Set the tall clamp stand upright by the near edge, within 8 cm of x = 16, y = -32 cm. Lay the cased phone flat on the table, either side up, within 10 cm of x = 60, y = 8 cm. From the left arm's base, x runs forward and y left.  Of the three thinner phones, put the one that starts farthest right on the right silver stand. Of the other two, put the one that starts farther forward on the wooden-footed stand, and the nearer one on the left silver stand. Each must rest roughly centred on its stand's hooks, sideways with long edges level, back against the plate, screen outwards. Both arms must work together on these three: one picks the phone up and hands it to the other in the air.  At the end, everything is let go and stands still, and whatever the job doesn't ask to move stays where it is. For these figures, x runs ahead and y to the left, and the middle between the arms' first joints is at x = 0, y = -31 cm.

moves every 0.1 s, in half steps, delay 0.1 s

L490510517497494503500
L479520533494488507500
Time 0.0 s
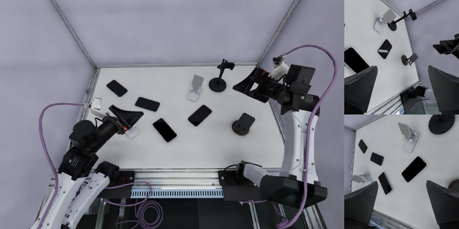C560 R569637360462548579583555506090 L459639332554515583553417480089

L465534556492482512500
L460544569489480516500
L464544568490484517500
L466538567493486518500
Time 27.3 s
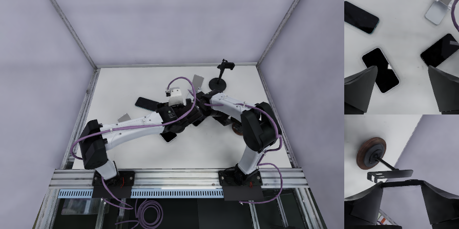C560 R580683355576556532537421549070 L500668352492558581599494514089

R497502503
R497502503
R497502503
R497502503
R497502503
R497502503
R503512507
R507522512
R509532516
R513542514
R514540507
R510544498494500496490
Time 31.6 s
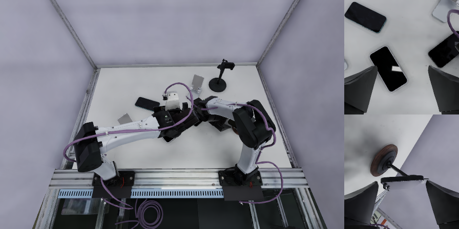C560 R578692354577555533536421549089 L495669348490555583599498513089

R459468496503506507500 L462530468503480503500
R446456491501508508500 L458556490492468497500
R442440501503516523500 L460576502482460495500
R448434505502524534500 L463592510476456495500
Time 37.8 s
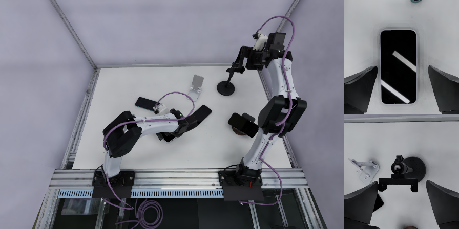C560 R587658416474562574596525514089 L485701350455568558578498562089

R487496499511492495500 L489520494
R486494497511494495500 L488520492
R486496497510494493500 L486522493
R485498496508496494500 L486522493
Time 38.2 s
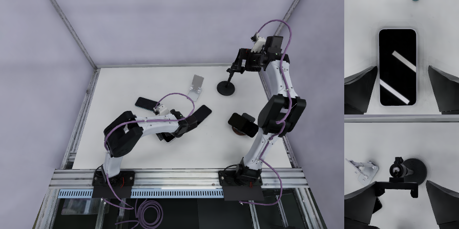C560 R586661417472560575596525516089 L485702350456569558578498562089

R487494495508496494500 L486520493
R487494495508496492500 L488522492
R487492495506496493500 L486524493
R488488492506498493500 L486520493
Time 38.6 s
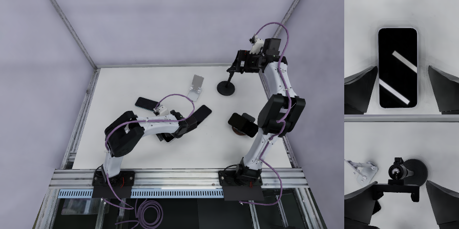C560 R585664418471560575595525517089 L485704350456569558578498562089

R488488492506498493500 L486516493
R490488491506498493500 L486512493
R489488490506498493500 L486510493
R489486490506498493500 L486510493
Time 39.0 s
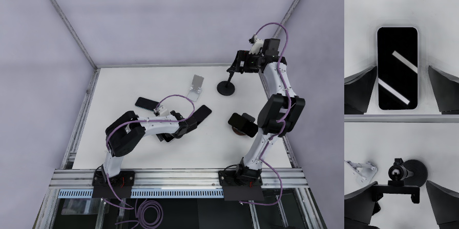C560 R585664418472559575595525517089 L485705350455568558578498562089

R489484490507498495500 L489508494
R492482491505498496500 L492504497
R496480495505498496500 L495502498
R502488499
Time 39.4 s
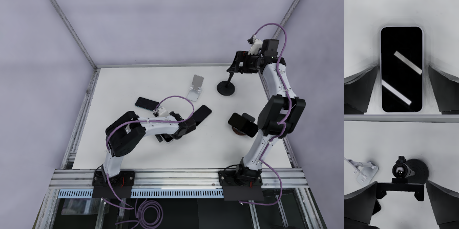C560 R584663417472559576596523518089 L484706349454568557578500562089

hold
R501504502
R501504502
R501504502
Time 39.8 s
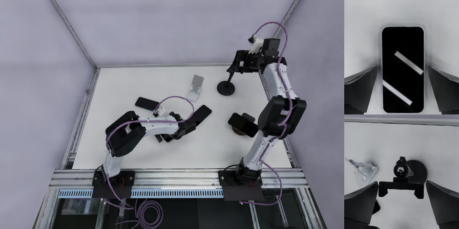C560 R584662417473558577596521518089 L484706349454568557578501562089

R500504500
R500504500
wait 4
R500504500498500501460 L501498502500500500460
R500504500500500500460 L501498502500500500460
R499502503500500500460 L501498502500500500460
R501502502500500500460 L502498499500500500460
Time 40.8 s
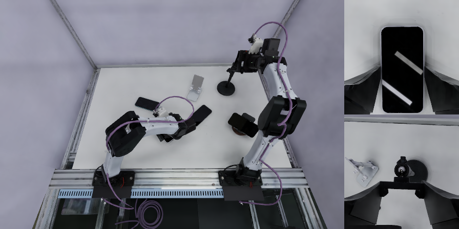C560 R584662417472558577596522518071 L484706349454568557578500562073

R501502502500500500460 L502498499500500500460
R501502502500500500460 L502498499500500500460
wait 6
R499482494 L500478500
R498462486 L500456500
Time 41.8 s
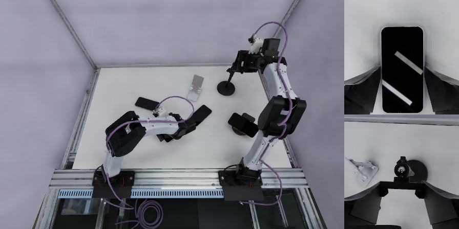C560 R584662417472558576596522518071 L484706349454568557578501562073

R498426470 L501416502
R496390456 L503382503
R484360437507496501490 L479364527499496494490
R475336426513490501490 L451362547497494493490
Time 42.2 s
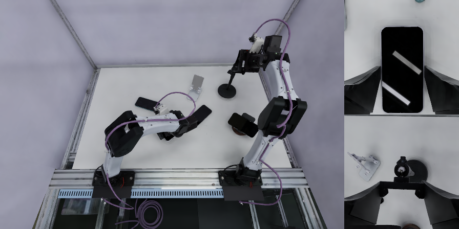C560 R584658412473564572596523516071 L484698349453568556578502562073

R474362439517490499490 L446402541496496495490
R462376427518486501490 L437438545491496499490
R450386419520480502490 L446466541489502500490
R435390410522476501490 L450472550490502498490
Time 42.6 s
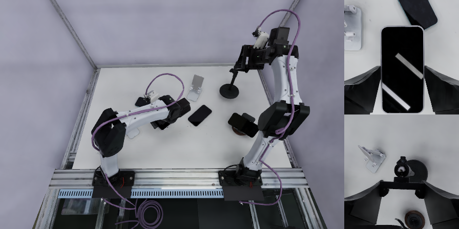C560 R582649405472566569596523517071 L476685357451569553574501567073

R437400425523476503490 L464472544494502492490
R432416423521474504490 L464468553499502487490
R429430422520472507490 L469468559500504485490
R427442416518470505490 L462468569502504484490
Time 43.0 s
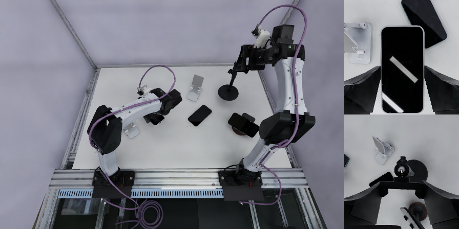C560 R576641395467565569595521525071 L466684364448571548572507569073

R437444429516474506490 L473472559503502486490
R432440429518474507490 L471472565504502485490
R429442426520472507490 L475472568506504484490
R423450418520470507490 L470474578508506483490
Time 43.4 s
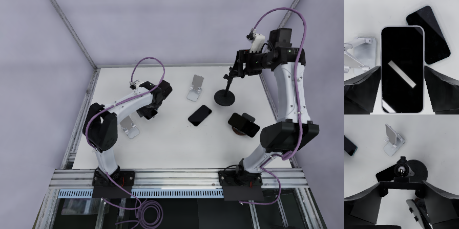C560 R568639384461566564592522533071 L457683371447573544571509570073

R432450429518474507490 L477476569508504483490
R432450429519472509490 L473478575509504485490
R432456429519472509490 L475482578509506485490
R427464421517470508490 L468486588510506487490
